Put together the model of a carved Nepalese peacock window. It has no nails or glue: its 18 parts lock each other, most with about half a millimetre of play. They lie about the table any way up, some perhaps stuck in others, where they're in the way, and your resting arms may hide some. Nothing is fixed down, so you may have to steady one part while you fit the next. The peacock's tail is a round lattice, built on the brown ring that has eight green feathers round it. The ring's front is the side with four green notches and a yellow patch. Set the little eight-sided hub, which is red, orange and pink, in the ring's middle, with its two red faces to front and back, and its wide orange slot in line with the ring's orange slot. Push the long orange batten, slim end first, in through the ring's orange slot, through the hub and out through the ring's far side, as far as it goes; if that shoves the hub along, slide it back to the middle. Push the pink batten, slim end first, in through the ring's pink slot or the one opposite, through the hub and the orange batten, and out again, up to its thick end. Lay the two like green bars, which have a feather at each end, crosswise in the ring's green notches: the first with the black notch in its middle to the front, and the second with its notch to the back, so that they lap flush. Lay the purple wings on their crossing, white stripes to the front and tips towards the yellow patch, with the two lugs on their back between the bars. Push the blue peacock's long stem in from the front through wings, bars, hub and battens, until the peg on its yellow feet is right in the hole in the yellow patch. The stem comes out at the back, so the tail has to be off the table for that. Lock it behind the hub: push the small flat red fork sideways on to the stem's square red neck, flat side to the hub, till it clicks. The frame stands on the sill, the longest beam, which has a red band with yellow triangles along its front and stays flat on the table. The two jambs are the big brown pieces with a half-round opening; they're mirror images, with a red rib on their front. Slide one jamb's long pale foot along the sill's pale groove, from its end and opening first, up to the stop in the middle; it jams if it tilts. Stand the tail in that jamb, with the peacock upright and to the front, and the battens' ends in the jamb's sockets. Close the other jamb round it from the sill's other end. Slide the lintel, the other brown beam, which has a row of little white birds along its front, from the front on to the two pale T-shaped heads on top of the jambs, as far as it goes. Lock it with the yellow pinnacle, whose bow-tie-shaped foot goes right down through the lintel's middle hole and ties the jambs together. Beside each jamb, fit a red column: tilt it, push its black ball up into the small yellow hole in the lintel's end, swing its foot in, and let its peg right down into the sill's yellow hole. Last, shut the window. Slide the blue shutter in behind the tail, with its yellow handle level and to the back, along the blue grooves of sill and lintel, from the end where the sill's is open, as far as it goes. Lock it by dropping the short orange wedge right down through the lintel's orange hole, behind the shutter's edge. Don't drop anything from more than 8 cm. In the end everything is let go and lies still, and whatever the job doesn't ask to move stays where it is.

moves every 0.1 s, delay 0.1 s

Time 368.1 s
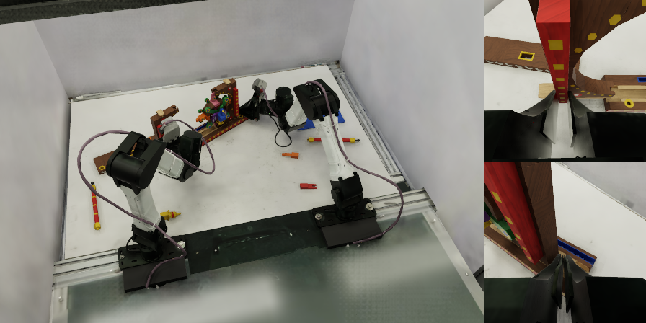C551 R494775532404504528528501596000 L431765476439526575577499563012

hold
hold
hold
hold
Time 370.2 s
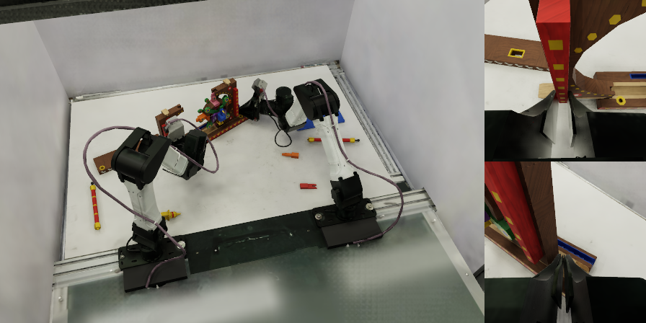C551 R494775532404504528528501596000 L435767479440527576578498562012

L502506501
L501503501
hold
hold
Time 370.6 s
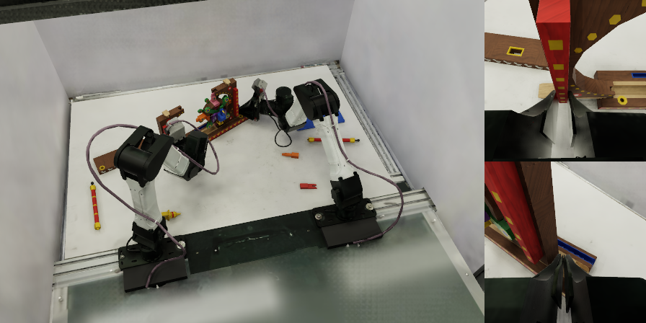C551 R494775532404504528528501596000 L435768479440526575578499563012

hold
L503501502
L506501505501502499490
L508500507
L510500510
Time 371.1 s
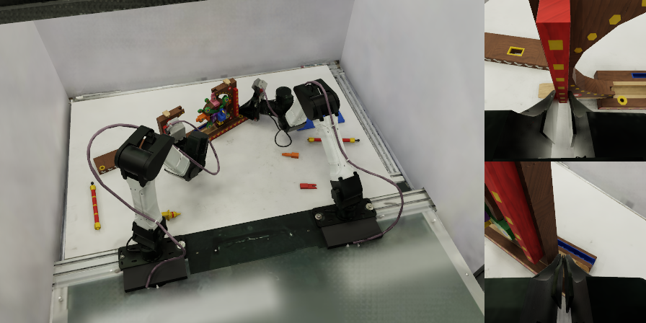C551 R494775532404504528528501596000 L435768479439525575577499563012

L509500510500503499490
L511500512500504498490
L511500511499504498490
L509500509499503498490
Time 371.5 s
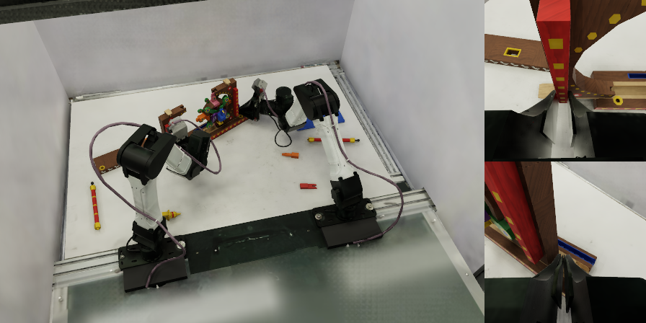C551 R494775532404504528528501596000 L437768481439525575578499563012

L510500509499503499490
L509500508
L507500506
L505500504
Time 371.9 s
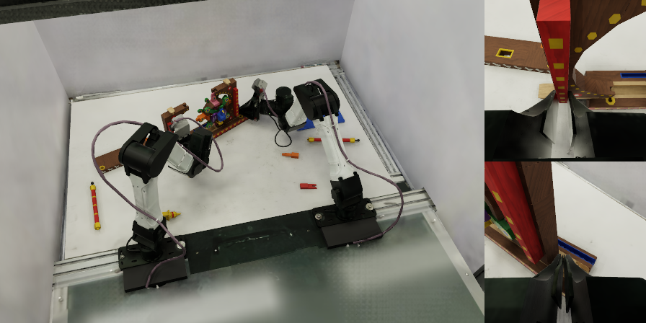C551 R494775532404504528528501596000 L439768483441525576579498562012

L504500503
L504500503
L504500503
L503500503
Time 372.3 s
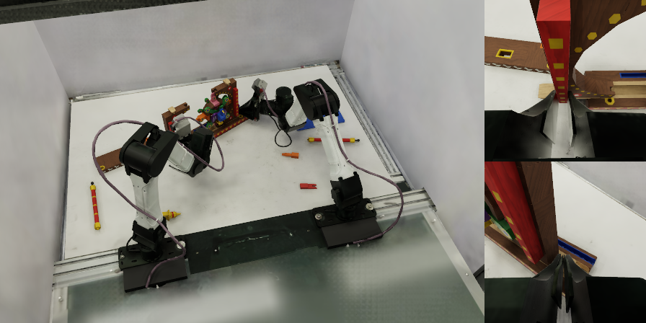C551 R494775532404504528528501596000 L439768483440526576579499562012

L503500502
L503501502
L502500502
L502500502
L502500502
L502500502
L502500502
L502500502
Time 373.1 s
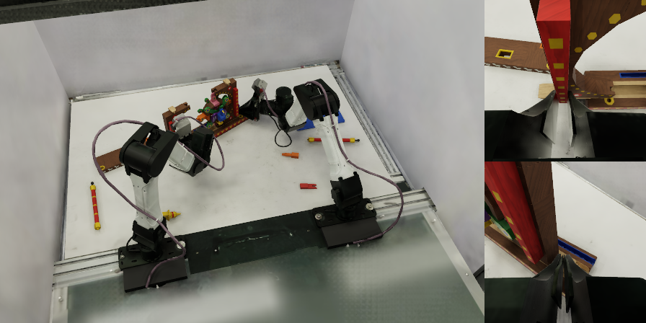C551 R494775532404504528528501596000 L440768484441526576579499561012

hold
hold
L500500499501501499518
L500500499501501499518
L500500499501501499517
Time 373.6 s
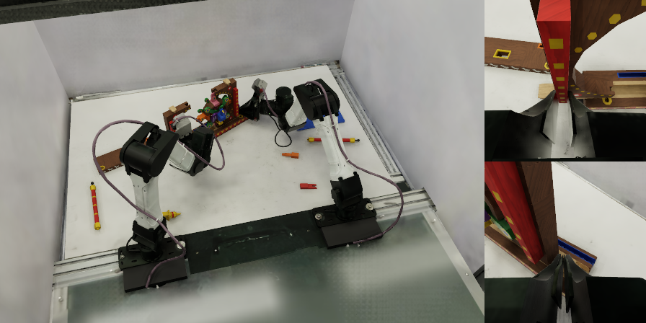C551 R494775532404504528528501596000 L440768484443526577580498560020

L495501496
L494502494499498503500
L494502494498498503500
L494502494498498503500
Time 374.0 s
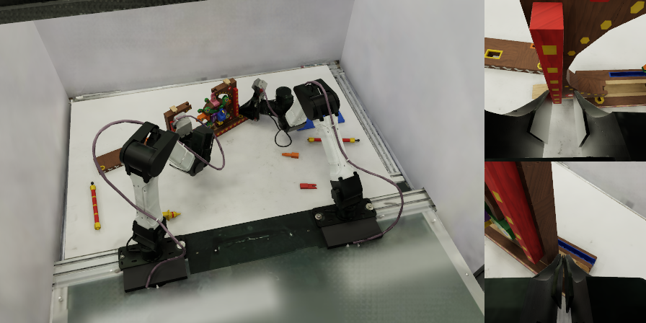C551 R494775532404504528528501596000 L442768485445527579581495558029

L493502494498498503500
L494502494498498503500
L495502494498498503500
L496500496499498502500
L496500497
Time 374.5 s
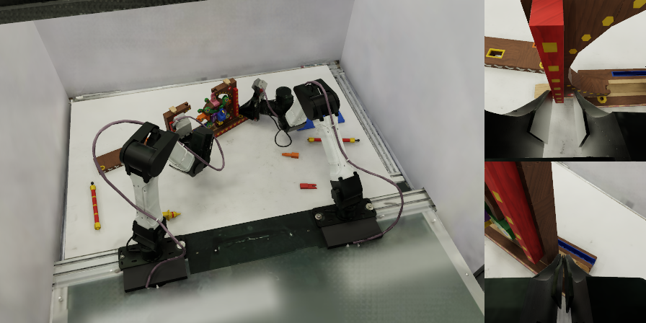C551 R494775532404504528528501596000 L441768485444526578581496559029

L497501497
L498501498
hold
hold
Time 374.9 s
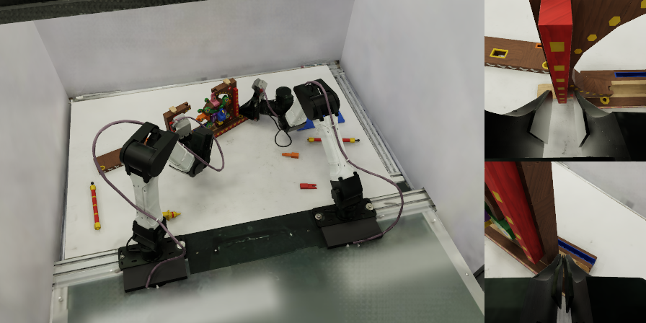C551 R494775532404504528528501596000 L440768484443526578580497560029

hold
hold
hold
hold
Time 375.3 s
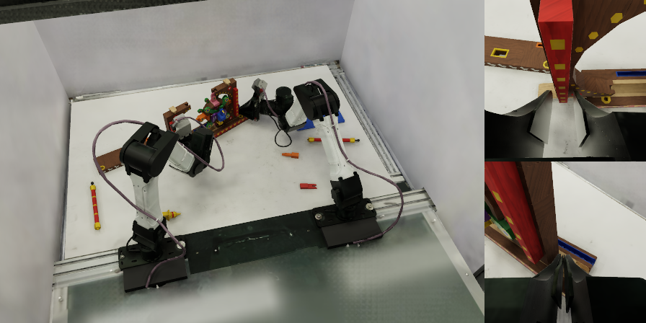C551 R494775532404504528528501596000 L440768484442526577580498560029

hold
L505492495
L509485489
L512473481501501500500
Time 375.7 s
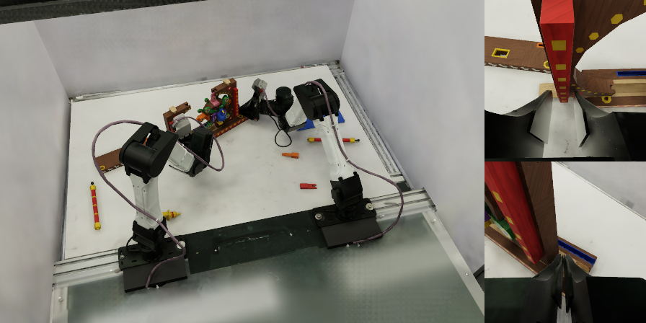C551 R494775532404504528528501596000 L440768483442527577580498560029

L515466476501503500500
L503465472493510503500
L489468469484517506500
L479485474476525510500
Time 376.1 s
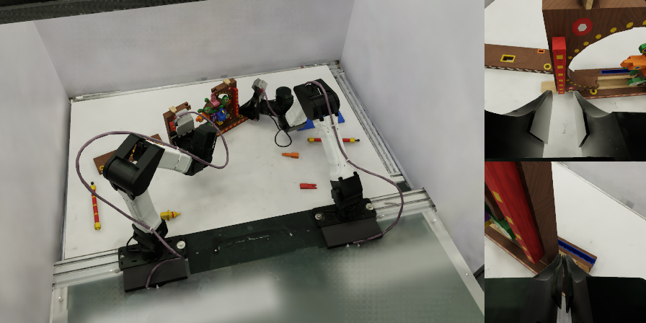C551 R494775532404504528528501596000 L444754477448525582584496555029

L477502480470532513500
L484522489470535515500
L493533493471538515500
L502531498477537512471
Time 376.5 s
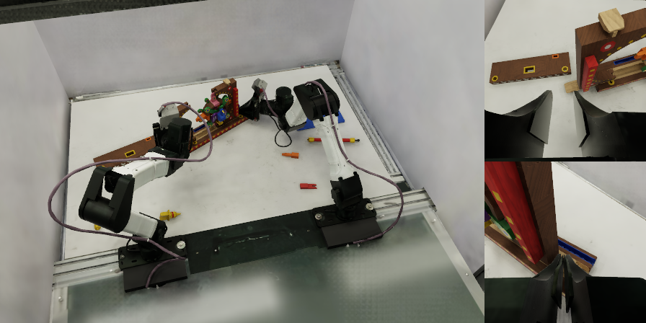C551 R494775532404504528528501596000 L434747472462536585592512536029

L506524502483535509471
L509517506490532507482
L509514508493531506500
L508513510496530506500
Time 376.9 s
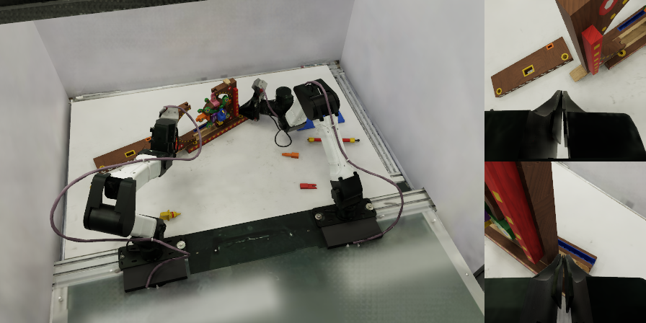C551 R494775532404504528528501596000 L432754471481549585596526507000

L507508513500529505500
L507507516503529505500
L508508517504529505500
L507507518506529505500
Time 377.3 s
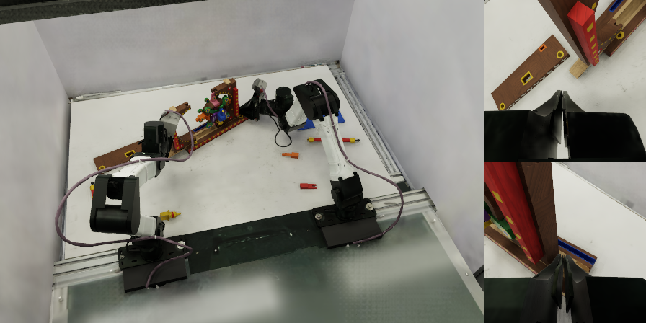C551 R494775532404504528528501596000 L430758471496553585594531485000

L507506519508530505500
L506505519510530505500
L505504519512531506500
L505505518514532506500
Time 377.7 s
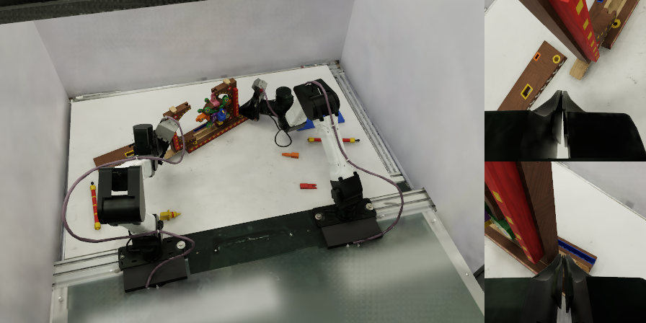C551 R494775532404504528528501596000 L427764474513552585586537464000

L505504517517532507500
L506505515519532507500
L507504513521532507500
L508501512522531507500
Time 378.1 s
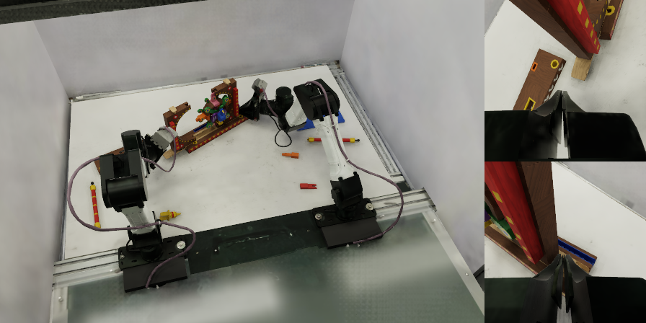C551 R494775532404504528528501596000 L425769476527547584575544451000

L508499510522529506500
L510498508522526506500
L512498505521524505500
L515500504519522505500
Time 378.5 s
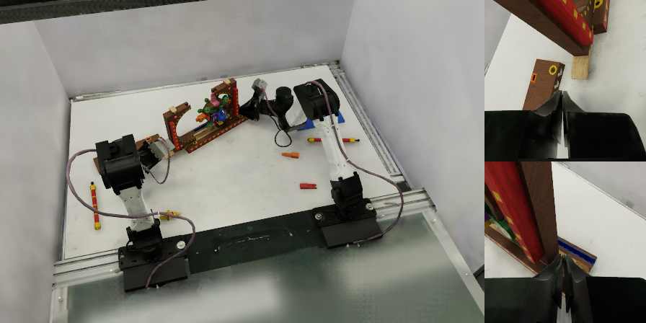C551 R494775532404504528528501596000 L425774478543538582560557443000

L516500504518521504500
L520498509516518503500
L523497511513515502500
L525493514510511500500
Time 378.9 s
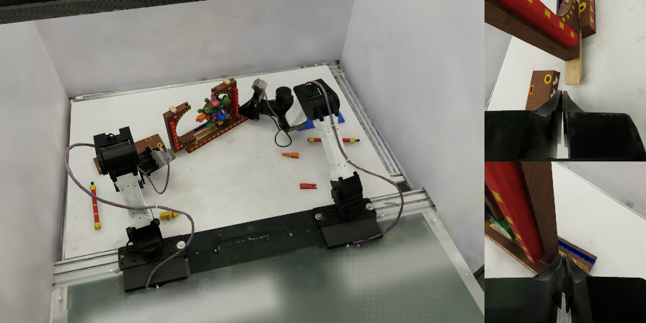C551 R494775532404504528528501596000 L427777479551532580551564442000

L527491516508509500500
L521491514506507499500
L511493511504504498500
L503494509503502498500
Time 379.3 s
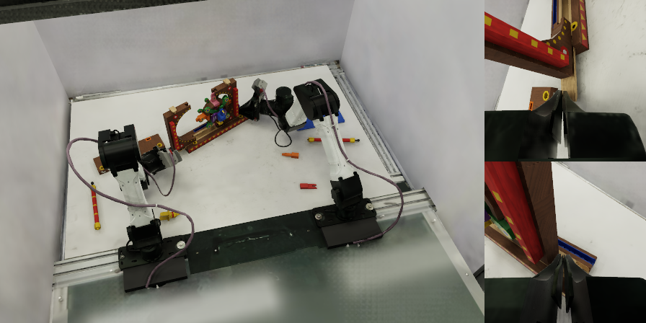C551 R494775532404504528528501596000 L433776481556529578545568442000

L502495508503502497500
L502496507502502497500
L502496507502502497500
L503496506502502498500
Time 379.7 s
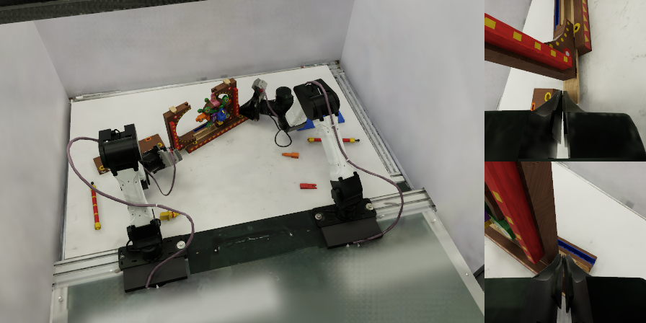C551 R494775532404504528528501596000 L433776482556528578546568443000

L504496503502502498500
L504498500
L504499499
L503500499
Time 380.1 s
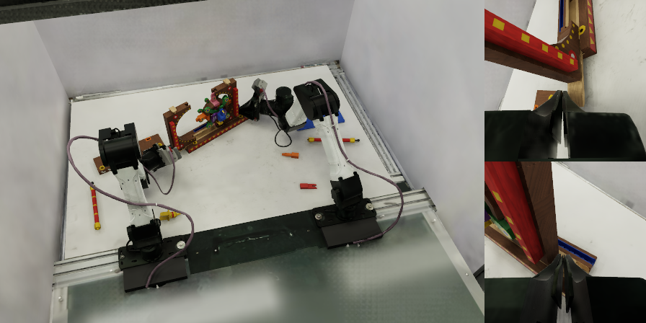C551 R494775532404504528528501596000 L433775484556526579546569444000

L502501499
L501501499
L501502499
L500502499
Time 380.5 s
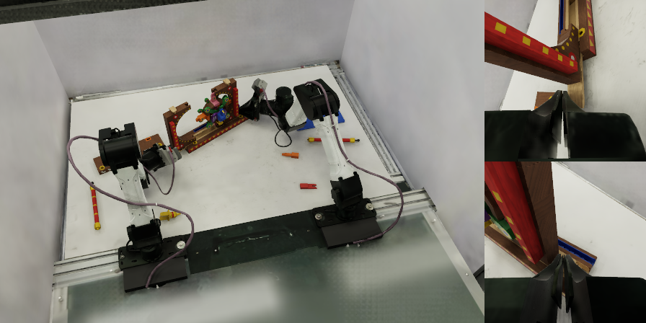C551 R494775532404504528528501596000 L434774483557525578546569444000

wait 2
L503501501
L507501503
L509502505
L509501508
L508500512
L508498516501497501500
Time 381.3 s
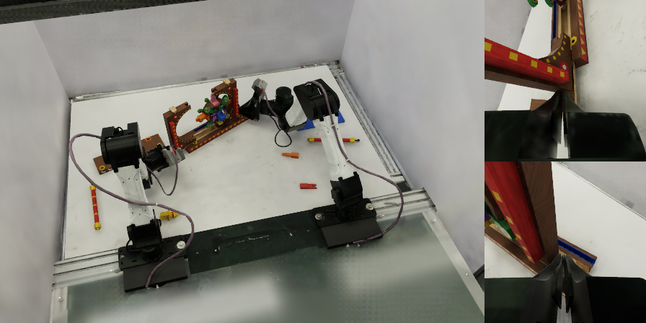C551 R494775532404504528528501596000 L438776484560526576545568442000

L513497520501497501500
L517496523501497501500
L518496524501496501500
L517496524501496500500
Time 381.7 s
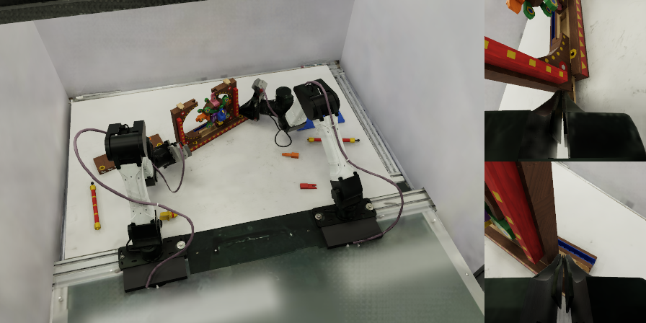C551 R494775532404504528528501596000 L444776488560526575544568441000

L515497525501495500500
L514497524501495500500
L508497519501495500500
L507496517502495501500
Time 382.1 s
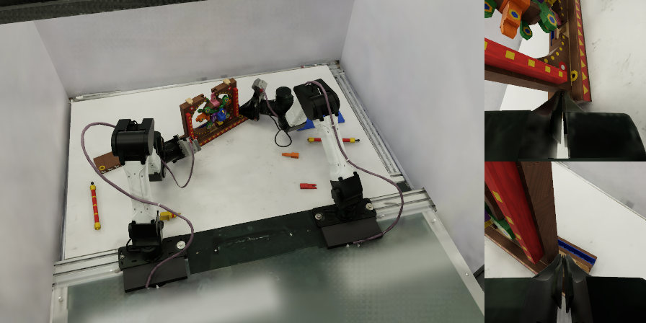C551 R494775532404504528528501596000 L451776494561526575544568441000

L504496515501495501500
L503496513501495501500
L503496512501496500500
L502499511500496500500
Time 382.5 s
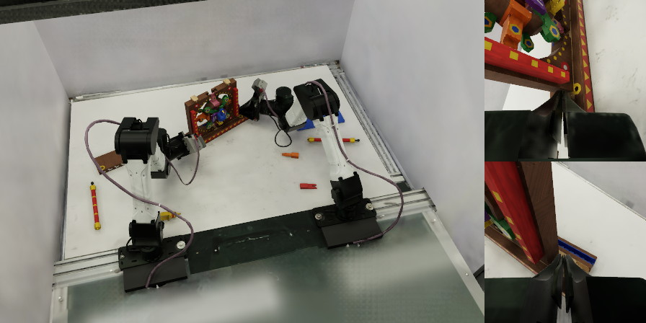C551 R494775532404504528528501596000 L454775497560526576544568442000

L500500509500496500500
L502499510500497500500
L502498509501497500500
L502498509501497501500
